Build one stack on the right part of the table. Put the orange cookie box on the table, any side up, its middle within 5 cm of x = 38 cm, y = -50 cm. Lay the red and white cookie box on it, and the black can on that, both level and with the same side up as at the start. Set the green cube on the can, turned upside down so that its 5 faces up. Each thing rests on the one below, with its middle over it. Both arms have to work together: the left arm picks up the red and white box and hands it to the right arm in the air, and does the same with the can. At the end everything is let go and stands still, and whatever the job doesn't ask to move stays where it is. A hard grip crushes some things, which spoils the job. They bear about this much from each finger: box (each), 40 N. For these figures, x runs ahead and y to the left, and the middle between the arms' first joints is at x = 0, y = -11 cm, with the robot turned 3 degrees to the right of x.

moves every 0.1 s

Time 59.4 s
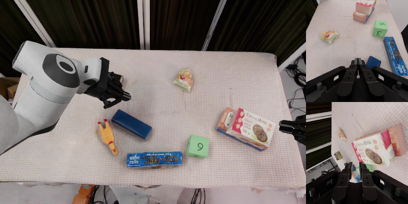C568 R610671300427559535532574441012e582555224 L482671324567574500499500400001e439552229

R454507517485513501483 L492498504499498511500
R464504514489511500493 L494496503500499509500
R462504516490512500500 L494496503500499509499
R461503518490514501500 L494497504500499510499
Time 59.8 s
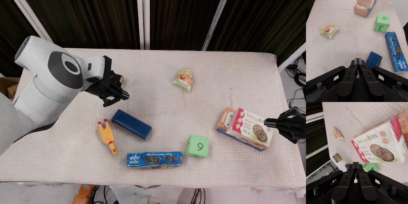C568 R599673304428562531527566430001e579554223 L480671325561579500500500400001e439552229

R456504520488515501500 L493498505500498511499
R464503515491513500499 L495497504500498508499
R462503516490513500499 L494497505500498508499
R461503517489514501499 L492499507500498508499
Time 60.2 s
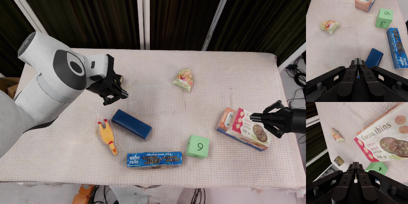C568 R589675309430564530521559422001e575553223 L479672326556583500500500400001e439552229

R456504519488515501499 L489500509500498509499
R465503514491513500499 L492500508500498507499
R463504514490513500499 L490502510500498507499
R463504515489515500499 L489504513500497507499
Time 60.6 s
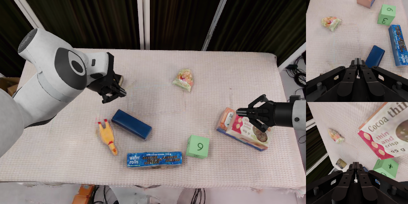C568 R578676314431566529514551415001e572553224 L477672328552585501501500400001e440552230

R458505517488516501499 L486506515500497507499
R466504513491513500499 L488505513500497506499
R465505513490513500499 L485506515500497505499
R464506514489515500499 L482507518500497504499
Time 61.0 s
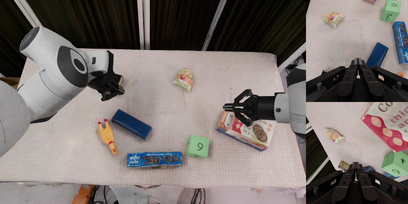C568 R568678319432568528506542410001e570553225 L475674331550587502503500400001e441553232

R460507517488516500499 L480508521500497504499
R468507513490513500499 L483506518500497503499
R466508513490513500499 L484507519
R466510516489515500499 L484507520500498500499
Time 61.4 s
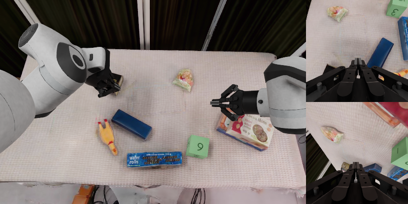C568 R557679323434570526498533406001e567553226 L471676335547588503506501400001e443554235

R462511520488516500499 L482508522
R470509517490513500499 L485506518
R468509519490514500499 L485506518499499498499
R467510521489515500499 L486506519500498498499
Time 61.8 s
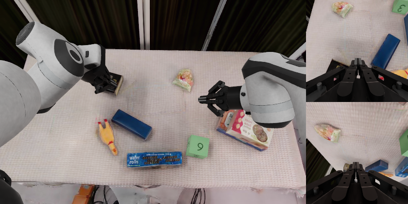C568 R547680327436572525489524403001e565554229 L467679340547588505508501400001e446556240

R463511524488517500499 L484506521500498497499
R470510519490514500499 L487504516
R468510520490514500499 L486505517499499497499
R467510522490515500499 L486505518500499497499
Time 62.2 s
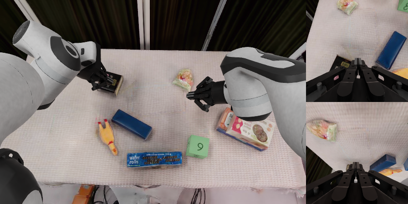C568 R536682331437574523481514403002e563555234 L463681344548587507511502401001e447559244

R463511525489517500499 L484506521500499496499
R470509520491514499499 L487505517500499497499
R467510520491514499499 L487506518500499496499
R466510521490515499499 L487506519500499496499
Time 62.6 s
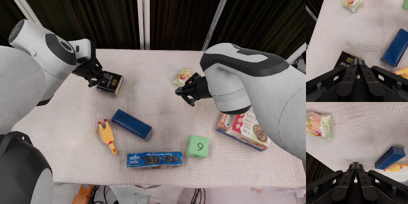C568 R526684336439576521472504404002e560557238 L459683349550586508513502401001e448561249

R462511524489517499499 L485506521500499495499
R471509520491514499499 L488505517500499496499
R469510520491514499499 L488505518500499496499
R469511521490515498499 L488506519500499496499
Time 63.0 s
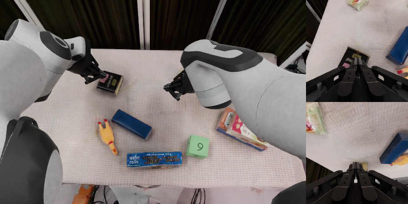C568 R516686341440577521462495408002e557560243 L455686353552585510515502401001e448564254

R464512524489516498499 L487506521501499495499
R471510519491513498499 L490505517501499496499
R468510520491513498499 L488506518501499496499
R467510522491514498499 L488506519500499495499
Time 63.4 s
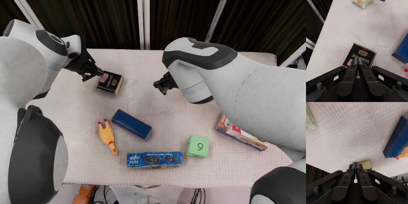C568 R506688346442579518454486412002e554563248 L451688358554583512517503401001e448567258

R463510525490516498499 L487506522501499494499
R471509521493513498499 L489504518501499495499
R469509521492514497499 L488505519501499496499
R468510523491515497499 L488505520501499496499
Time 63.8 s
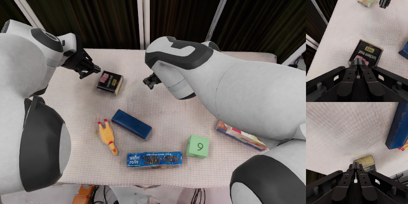C568 R496690350444581516446479419002e550567253 L448690362556582514519504402001e447571262

R465509525491516497499 L488505521501499495499
R471508522494514498499 L489504518501499495499
R473508521495513498499 L490504516501499496499
R478507519495512498499 L491503515501499496499
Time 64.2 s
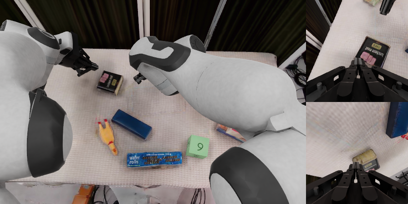C568 R486692354446583515438473426002e545571257 L444693366557580516521504402001e446574266

R481506518495511498499 L493501514501500496499
R483504517496510498499 L494500513501500496499
R484503514497509499499 L494499511501500496499
R486502512498508499499 L495499510500500497499
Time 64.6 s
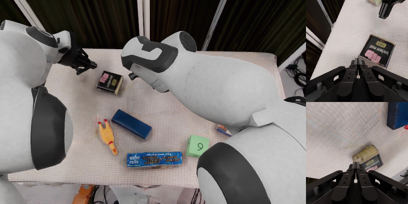C568 R482693357447584514434470431002e542574259 L443694369558580517521505402001e445576268

R488501511498508499499 L495498508500500497499
R489501510498507499499 L496498508500500497499
R489500509498507499499 L496497508500500496499
R489500509498507499499 L496497508501500496499
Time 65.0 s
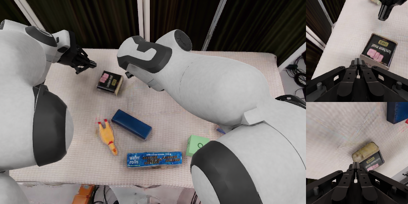C568 R479694359448584514432469434002e540576260 L442695370559579517522505402001e444577270

R491500507498506499499 L496497506501500497499
R494499506499505499499 L497497505
R496499504499504499499 L499496504
R497498504500504499499 L499495504
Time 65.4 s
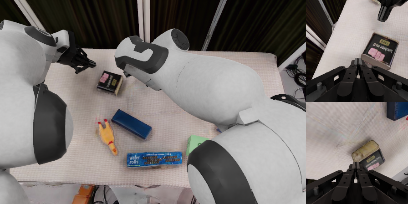C568 R478695360448585514431469435002e539577261 L441695371559579517522505403001e444578270

R497498503500504499499 L499495503
R497498503500504499499 L499495503
R497498502500503499499 L498496502
R498499502 L499497502
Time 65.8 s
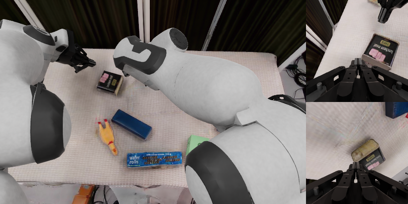C568 R477694360449585514429468437002e539577261 L441694372560578517522505403001e443578270

L499498501
R502500502
R502500501
hold
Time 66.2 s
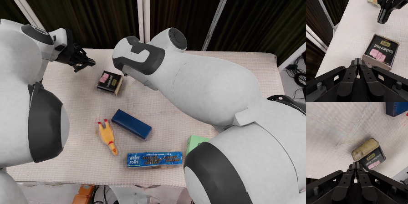C568 R477694361450585516428469437002e538577261 L441694372561577518522505403001e442578270

hold
hold
hold
R500504493500499500499 L499500495492499502499
R500506488500497500499 L499500492485498504499
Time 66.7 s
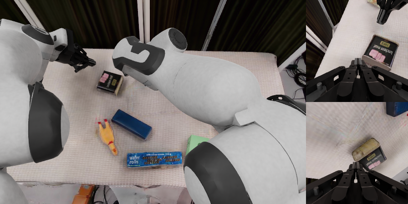C568 R477694361450585516428469438002e538577261 L441694371561578516522503402001e442578271

R499513488 L498501489478498507499
R499518489 L496500489475497509499
R499521492 L495516492480497508499
R499522495 L496530495486498507499
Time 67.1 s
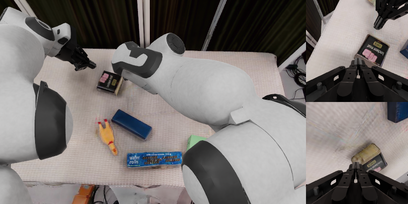C568 R477699358451586514429470437002e538579262 L442694369558581502523486404001e443581272

R499518497 L496537496491498506499
R498520497501499503499 L496538495493499505499
R496520499501499503499 L498533496495499504499
R495519499501499504499 L500526499498499503499
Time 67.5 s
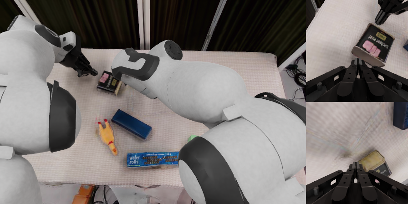C568 R477706357452587514428471437002e537581264 L441706366556583496523480405001e444586276

R495514501501499504499 L500516502499498503499
R492510502501499504499 L501511503500498503499
R491506504502500504499 L501508503501498502499
R491503504502500504499 L501506503502498502499
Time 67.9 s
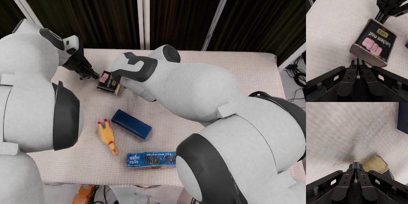C568 R476710356452587513428471437002e536584265 L442709365556583494523478405001e445588277

R490500504502500504499 L502504503502497502499
R489499504501499504499 L504503502502497502499
R489497505501499504499 L505501500502497502499
R488497506501499504499 L506500499501498502499
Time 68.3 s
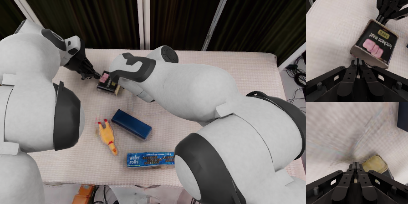C568 R474711356452586514429470436002e536585266 L444710365556583495523479405001e445588278

R488497505501499503499 L506500498501497502499
R488498505501500503499 L507500498501497503499
R489498503500500503499 L505500498501497503499
R492499503 L505500497501497502499
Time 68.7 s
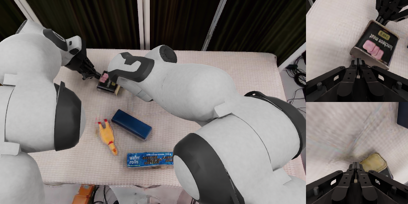C568 R473710357451586514429471436002e535585266 L444710365555583495522479405001e445588278

R492499503 L505499497501497502499
R492499503 L505499497501497502499
R492499503 L505499497501497502499
R492499503 L505499497501497502499
R492499502 L505498496500497501499
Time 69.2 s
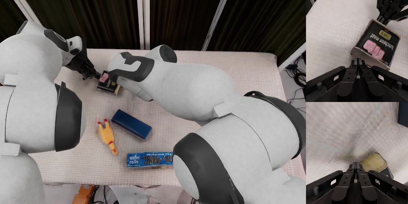C568 R473710357451586514429470436002e535585266 L444710366554584496524481405001e446588277

R493499502 L505498495
R493499501 L506498495
R493499501 L506498495
R493498501 L506498496
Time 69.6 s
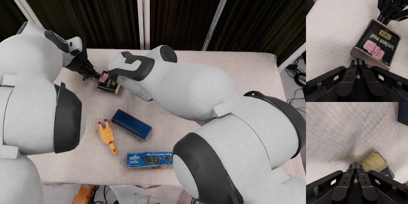C568 R473710357451586515428469437002e535585266 L444710365553585498526481405001e446587276

R493498500 L507498497
R494498500 L507498497
R494498500 L507498497
R494498500 L507498497
R494498500 L507498498
R494498500 L507498498
R494498500 L507498498
R494497500 L507497498
R494495500 L507495498
R494492500501497501499 L507492498500503499499
R494489500502496501499 L507489498500504499499
R494485501506489500499 L508485499505511498499
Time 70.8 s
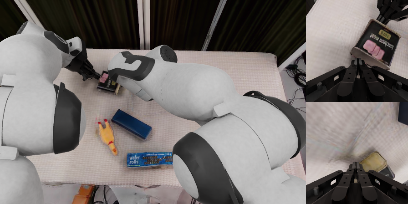C568 R473710358451586515429470436002e535586266 L444710365553585498526482405001e446586276

R494481501510482499499 L508481500509518498499
R494473501513477498499 L508475499513524498499
R494467500514475497499 L508470499514527498499
R494461498514473497499 L508468497515528498499
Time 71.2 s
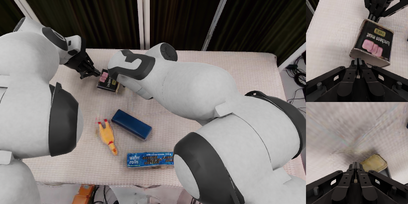C568 R473708360451585516442481421002e536585266 L444705366553585499509494401001e446583274

R493458496514472497499 L508467496515529497499
R493455493514472497499 L507467495515529497499
R493454491514472497499 L507467493514529497499
R493455488514472497499 L507468493514529497499
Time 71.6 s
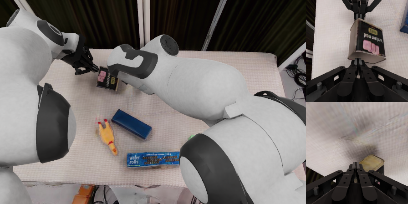C568 R472700361450585516463496407002e538582265 L444697367552585500484510402001e444579271

R494456485514472496499 L507468492514529497499
R495466485514472496499 L507479491514530497499
R497475485514473496499 L507490490513530497499
R498485487514474496499 L507500490512529497499
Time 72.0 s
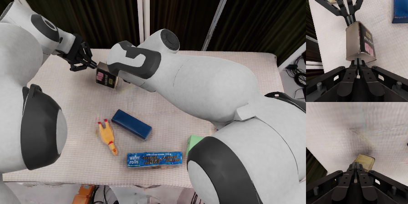C568 R472695361450585516487510401002e540579263 L444691366552585501461525411001e443576268

R498491488513475496499 L508506492512527497499
R496492489511479497499 L507506495509523497499
R494493490508485498499 L506506497506516498499
R492494491505491499499 L505506500503511499499
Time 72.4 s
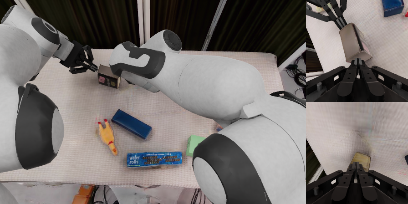C568 R473696360449585514504519402002e542579264 L444693365553585499447533421001e441576268

R492495491504494499499 L505506501502508499499
R492495492503495499499 L505506502501506499499
R492493492503496500499 L505505502500505499499
R492492493502497500499 L505504503500505499499
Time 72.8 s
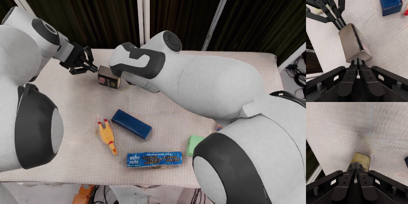C568 R473697360449585514505520402002e542579264 L444694364553585499446533423001e441576268

R492492493502497500499 L506504503500505499499
R492492493502497500499 L506504503500505499499
R492492493502497500499 L506504503500505499499
R492492493502497500499 L506504503500505499499
R492492493502497500499 L506504503500505499499
R492492493502497500499 L506504503500505499499
R492492493502497500499 L506504503500505499499
R492492493502497500499 L506504503500505499499
R492492493502497500499 L506504503500505499499
R492492493502497500499 L506504503500505499499
R492492493502497500499 L506504503500505499499
R492495493502497500499 L506507503500505499499
R492498493502497500499 L506510503500505499499
R492501493502497500499 L506512503500505499499
R492504493502497499499 L506515503500505499499
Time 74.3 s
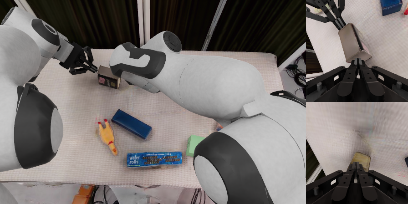C568 R473697360449585515506520402002e542579264 L444694364553585499446534423001e441576269

R494504492502497499499 L506515503500505499499
R495505492501497499499 L505515503500505499499
R501504490501497499499 L502512505500505499499
R506503489501497499499 L497509506500505499499
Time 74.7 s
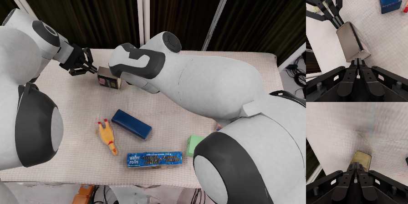C568 R472697360449585515506521402002e542580264 L443696364553585499445533423001e441577269

R512501487501497499499 L492505508500504499499
R518498485 L486502510500504499499
R530490482500498500499 L485503510497501500499
R542482480500499501499 L484503509494498501499
